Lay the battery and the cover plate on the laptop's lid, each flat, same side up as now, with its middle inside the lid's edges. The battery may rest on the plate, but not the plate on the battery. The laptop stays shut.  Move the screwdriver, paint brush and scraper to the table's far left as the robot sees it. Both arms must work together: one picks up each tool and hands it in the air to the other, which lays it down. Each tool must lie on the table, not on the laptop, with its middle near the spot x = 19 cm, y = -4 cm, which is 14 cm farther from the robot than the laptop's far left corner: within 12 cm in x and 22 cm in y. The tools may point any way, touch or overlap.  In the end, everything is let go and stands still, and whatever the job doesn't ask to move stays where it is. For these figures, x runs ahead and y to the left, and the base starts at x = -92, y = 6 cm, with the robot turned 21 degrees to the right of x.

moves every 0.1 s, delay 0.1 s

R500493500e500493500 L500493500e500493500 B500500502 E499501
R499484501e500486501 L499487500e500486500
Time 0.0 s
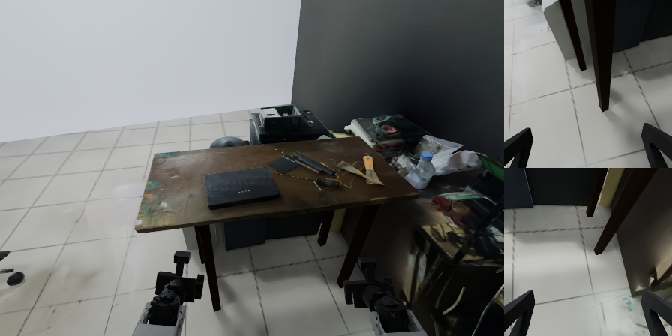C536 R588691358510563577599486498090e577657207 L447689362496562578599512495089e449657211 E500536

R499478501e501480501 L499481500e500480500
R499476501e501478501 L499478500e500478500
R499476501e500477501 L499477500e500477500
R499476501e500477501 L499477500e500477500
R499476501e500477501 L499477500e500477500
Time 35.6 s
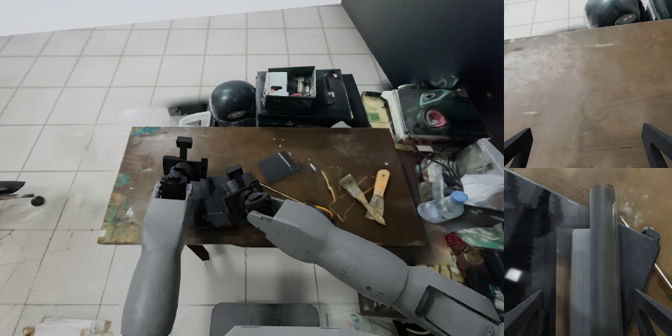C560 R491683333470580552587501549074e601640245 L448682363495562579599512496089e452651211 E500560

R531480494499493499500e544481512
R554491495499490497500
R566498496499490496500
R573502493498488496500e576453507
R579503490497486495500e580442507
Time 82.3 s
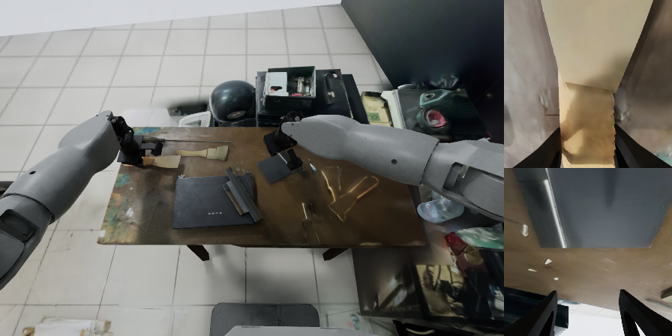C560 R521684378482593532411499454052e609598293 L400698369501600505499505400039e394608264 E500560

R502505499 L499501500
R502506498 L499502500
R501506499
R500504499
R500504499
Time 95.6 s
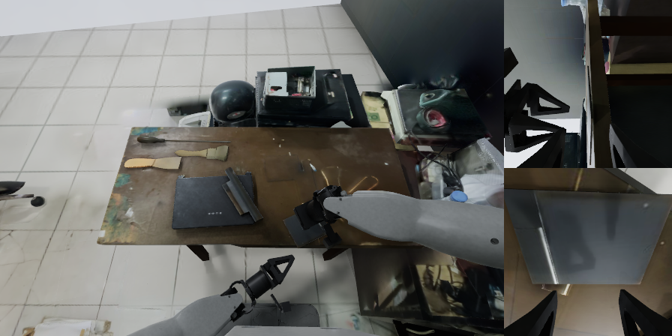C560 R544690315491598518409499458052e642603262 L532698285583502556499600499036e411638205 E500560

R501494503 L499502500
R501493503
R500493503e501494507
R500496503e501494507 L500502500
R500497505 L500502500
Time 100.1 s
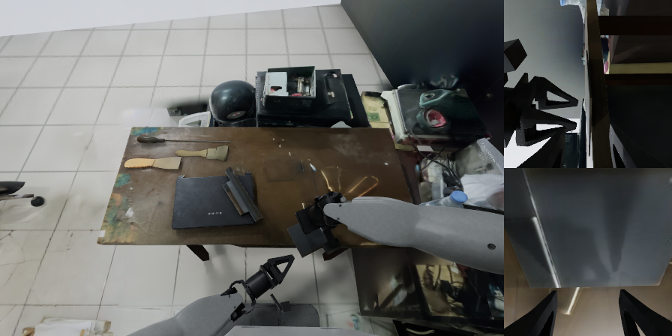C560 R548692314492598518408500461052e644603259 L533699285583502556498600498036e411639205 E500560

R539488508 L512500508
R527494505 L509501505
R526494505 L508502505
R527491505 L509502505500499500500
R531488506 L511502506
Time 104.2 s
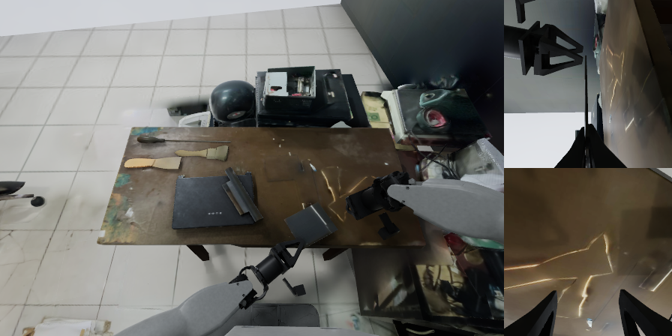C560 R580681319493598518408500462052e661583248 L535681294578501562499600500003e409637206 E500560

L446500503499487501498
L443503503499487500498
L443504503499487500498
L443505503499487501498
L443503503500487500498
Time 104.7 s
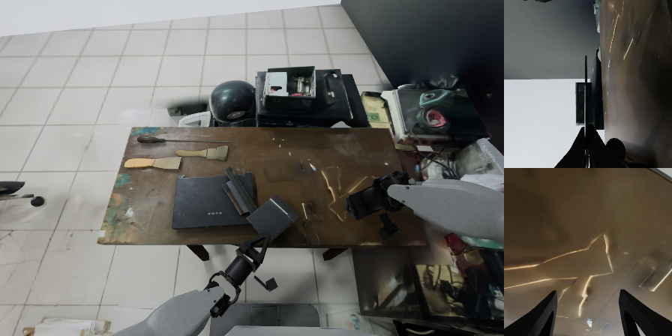C560 R580681319493598518408500462052e661583248 L508681299561502579499600498003e398629198 E500560

L444503503500487500498
L444504503499487501498
L444503503499487501498
L445504503500487500498
L447505502500487500498e492489483
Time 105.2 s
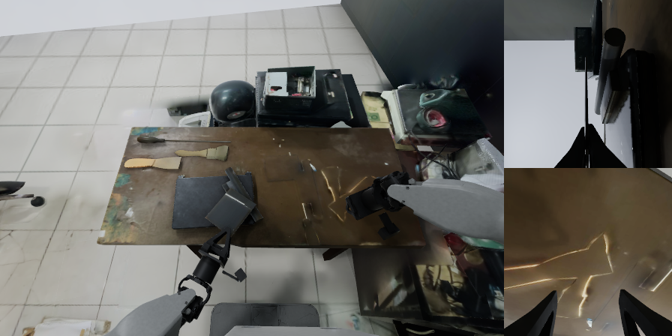C560 R580681319493598518408500462052e661583248 L479681304540501592500600499003e391622191 E500560

L457512499499491501498
L464518496498494501498
L474522496
L481523496
L490519498e509508494
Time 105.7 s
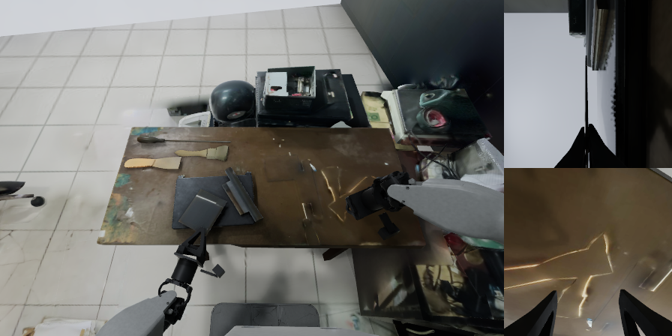C560 R580681319493598518408500462052e661583248 L463688304531502595499600498003e390620188 E500560

L494515500e510509493
L500510498
L504508496
L502504497
L500503498
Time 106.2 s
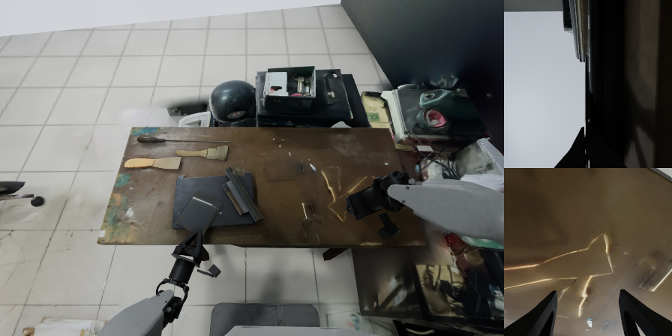C560 R580681319493598518408500462052e661583248 L461691305530502595499600499003e392622186 E500560

L500502498
L500502498
L500502499
L500502499
L500502499
L500502499
L501502499
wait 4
L500502500500500500521
L500502500500500500521
L500502500500500500516
hold
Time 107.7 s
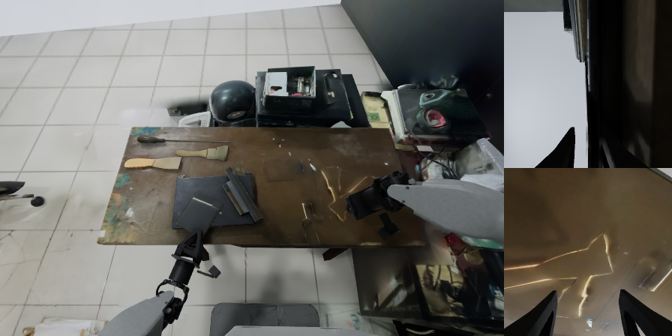C560 R580681319493598518408500462052e661583248 L461691305531502595499600498022e393622186 E500560

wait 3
L500501500
L499501499
L498502494
L496502489
L493501479
L490501472e498491477
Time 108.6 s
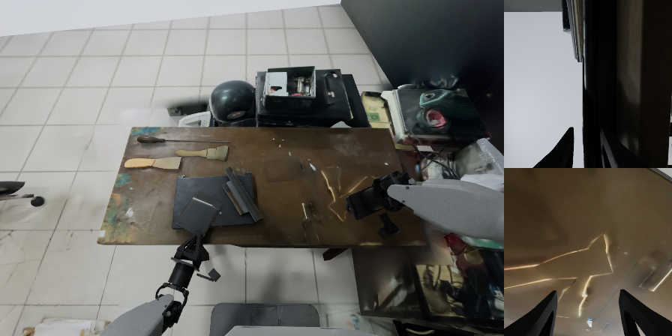C560 R580681319493598518408500462052e661583248 L461693300531502595500600498022e392621183 E500560

L488501467e498488474
L490502464
L496502471
L496501481
L496499493e502498490
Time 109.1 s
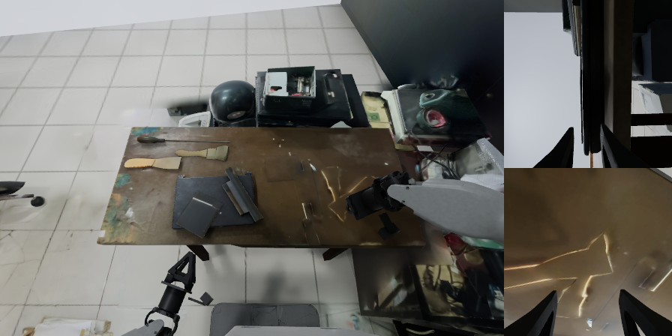C560 R580681319493598518408500462052e661583248 L457694285531504595499600496022e391616175 E500560

L497497501e504502493
L498498502
L503502498
L502502499
L501501500
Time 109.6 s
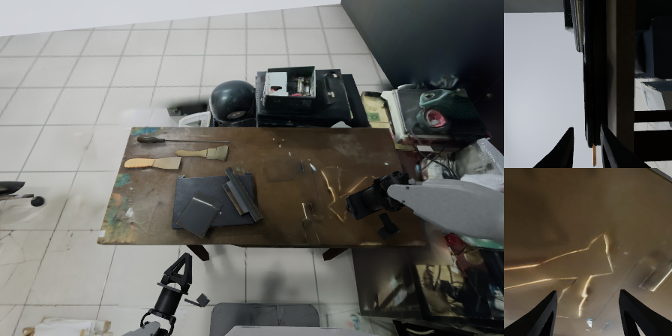C560 R580681319493598518408500462052e661583248 L455692287531502595498600498022e391615173 E500560

hold
hold
hold
hold
hold
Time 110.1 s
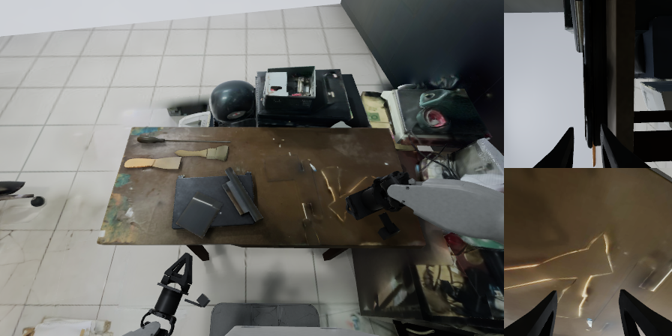C560 R580681319493598518408500462052e661583248 L455692287531502595499600498022e391615173 E500560

hold
hold
hold
hold
hold
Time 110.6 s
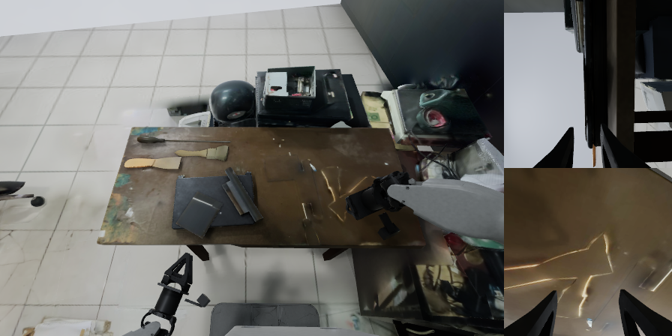C560 R580681319493598518408500462052e661583248 L455692287531502595499600498022e391615173 E500560

hold
hold
hold
hold
hold
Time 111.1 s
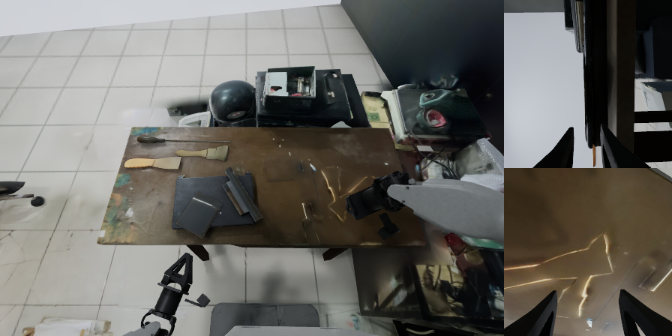C560 R580681319493598518408500462052e661583248 L455692287531502595499600498022e391615173 E500560

done
